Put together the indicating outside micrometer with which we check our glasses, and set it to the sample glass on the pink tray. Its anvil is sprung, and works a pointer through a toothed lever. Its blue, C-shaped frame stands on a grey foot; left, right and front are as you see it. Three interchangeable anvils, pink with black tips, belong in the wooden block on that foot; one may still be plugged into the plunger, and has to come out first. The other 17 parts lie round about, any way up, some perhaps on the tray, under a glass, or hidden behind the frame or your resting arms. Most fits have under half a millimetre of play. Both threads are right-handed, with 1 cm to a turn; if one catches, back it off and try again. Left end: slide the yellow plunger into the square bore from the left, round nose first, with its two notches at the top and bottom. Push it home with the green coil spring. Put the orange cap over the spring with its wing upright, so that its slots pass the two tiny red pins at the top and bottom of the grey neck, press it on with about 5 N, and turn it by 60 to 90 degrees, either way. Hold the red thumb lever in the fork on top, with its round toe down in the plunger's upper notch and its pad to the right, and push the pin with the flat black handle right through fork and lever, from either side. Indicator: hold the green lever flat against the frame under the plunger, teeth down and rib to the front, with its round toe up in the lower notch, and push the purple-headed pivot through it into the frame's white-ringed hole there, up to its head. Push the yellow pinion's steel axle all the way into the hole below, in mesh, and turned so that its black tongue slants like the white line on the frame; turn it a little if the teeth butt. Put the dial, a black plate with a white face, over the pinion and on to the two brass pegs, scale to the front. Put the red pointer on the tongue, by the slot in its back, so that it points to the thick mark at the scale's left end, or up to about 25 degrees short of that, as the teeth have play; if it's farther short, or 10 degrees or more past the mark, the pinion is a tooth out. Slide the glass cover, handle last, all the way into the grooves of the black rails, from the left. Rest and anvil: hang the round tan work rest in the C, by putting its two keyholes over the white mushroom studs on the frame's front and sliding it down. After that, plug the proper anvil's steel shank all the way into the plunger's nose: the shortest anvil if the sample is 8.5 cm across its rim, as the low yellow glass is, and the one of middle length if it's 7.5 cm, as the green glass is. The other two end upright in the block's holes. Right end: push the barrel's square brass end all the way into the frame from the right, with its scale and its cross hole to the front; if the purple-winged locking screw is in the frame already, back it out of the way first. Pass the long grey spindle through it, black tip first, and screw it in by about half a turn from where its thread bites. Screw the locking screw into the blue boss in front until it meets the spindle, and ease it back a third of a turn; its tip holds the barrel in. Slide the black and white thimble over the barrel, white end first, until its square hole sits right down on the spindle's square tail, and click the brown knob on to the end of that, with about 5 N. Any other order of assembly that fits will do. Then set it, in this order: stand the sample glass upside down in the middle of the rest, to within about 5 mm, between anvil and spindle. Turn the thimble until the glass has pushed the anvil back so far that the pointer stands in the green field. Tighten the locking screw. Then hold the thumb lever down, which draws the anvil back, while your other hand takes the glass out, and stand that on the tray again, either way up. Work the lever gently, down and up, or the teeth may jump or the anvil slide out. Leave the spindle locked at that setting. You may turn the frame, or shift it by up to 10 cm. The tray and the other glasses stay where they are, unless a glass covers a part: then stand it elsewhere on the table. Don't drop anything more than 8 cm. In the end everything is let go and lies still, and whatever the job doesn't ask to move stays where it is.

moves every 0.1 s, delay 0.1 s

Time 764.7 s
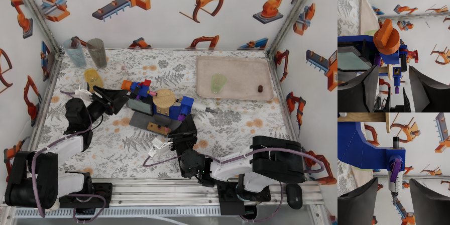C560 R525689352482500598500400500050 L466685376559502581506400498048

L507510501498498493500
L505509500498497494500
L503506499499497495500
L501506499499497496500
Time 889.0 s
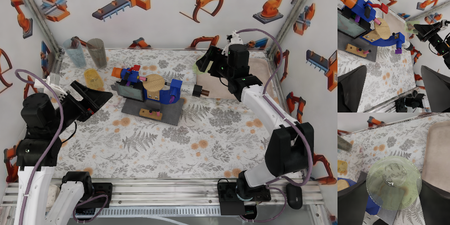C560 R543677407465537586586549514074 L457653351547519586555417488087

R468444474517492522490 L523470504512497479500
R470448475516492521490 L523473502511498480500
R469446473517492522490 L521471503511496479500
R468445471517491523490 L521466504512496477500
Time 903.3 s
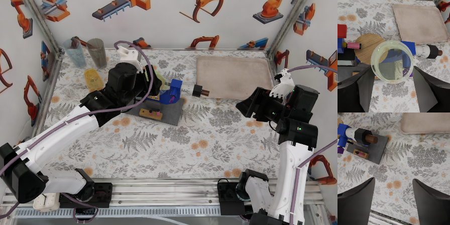C560 R575673356468553578591540510060 L492665376539538584590467473059

R532511496492506481500 L491519504499498523490
R532511497492506481500 L492521505498498524490
R532510497492506481500 L492522504498498524490
R533509497492506481500 L494521506498498524490
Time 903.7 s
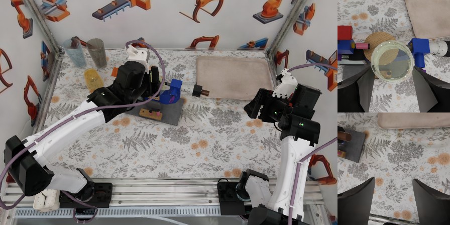C560 R584677356482561577596526502060 L492669379532544584595481473059

R530508497493506483500 L494518502498499519490
R526506496493505485500 L492513499499499515490
R522505496494504488500 L493508496499499511490
R519505497494503490500 L494505496500499509490
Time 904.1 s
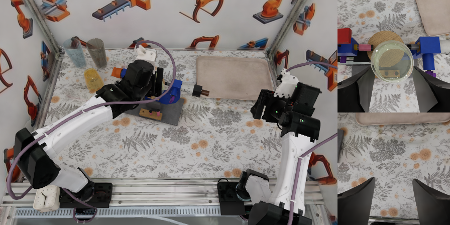C560 R591680356494567574599514495060 L493673381527548583596492474059

R516504497494503491500 L495505496499499508490
R514504497495502491500 L495507496499499508490
R513504497495502492500 L496507496499499507490
R513504498495501492500 L497507497499499506490
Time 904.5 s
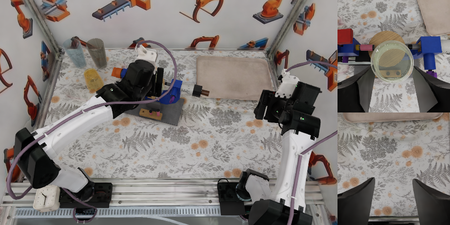C560 R595682356500569572599508492060 L493672381526549584596495474059

R511504498495501493500 L497505498499499504490
R509503499496500494500 L498503500
R507501498497500495500
R505501499498500496500
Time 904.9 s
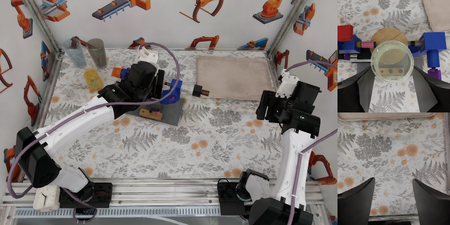C560 R597683356504571570599504491060 L492674380523550583597498474059

R505501499498500497500
R504501499498500497500
R503501499498499497500
R502500499
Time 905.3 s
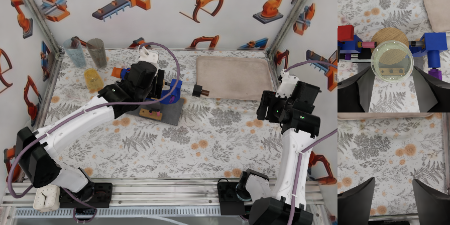C560 R598683356505571570600502490060 L492674380523550583597499475059

hold
hold
R499498499
R499498499
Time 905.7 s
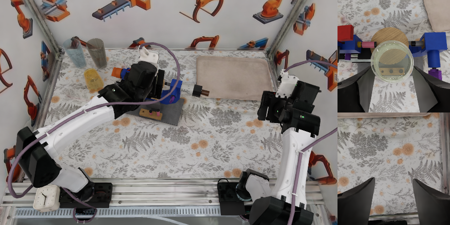C560 R599684356506572569600500491060 L492674380523550583597499475059

R499498499
R498498499
hold
hold
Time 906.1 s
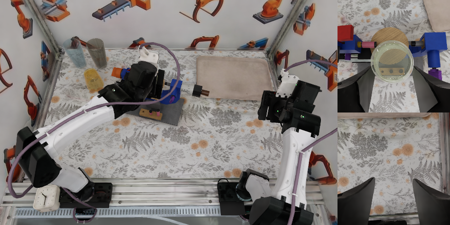C560 R599683356506572569600500491060 L492674380523550583597499475059

hold
hold
hold
hold
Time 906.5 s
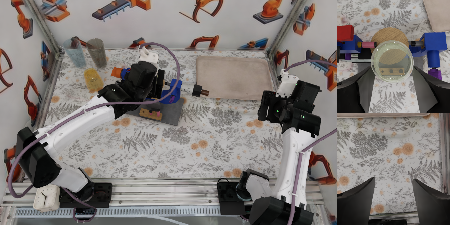C560 R598683356506572569600500491060 L492674380523550583597499475059

L502501503501501499490
L504501506
L503505510
L503507513500501499490
L503504516
L505500518502501497490
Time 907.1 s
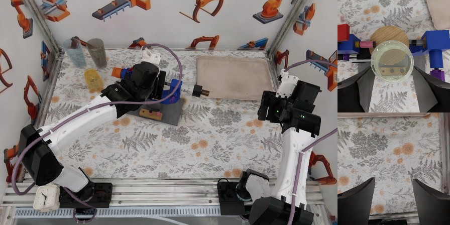C560 R598683356506572569600500491060 L492676381522552583597501474059

L505500520501501497490
L507500520501501497490
L506500515501502497490
L505500514501502497490
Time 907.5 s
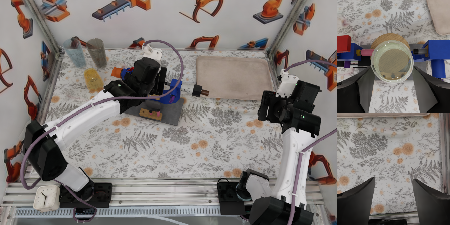C560 R598683356506572569600500491060 L493677386521552583597502475059

L504501514501501497490
L505501515501501496490
L504501514501501496490
L504502512501501496490
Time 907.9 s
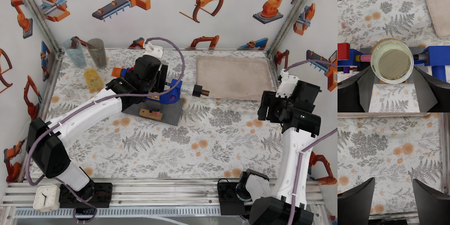C560 R598683356506572569600500491060 L494677388521551583597502475059

L503504510500501497490
L502507508500501497490
L502508507
L501508506
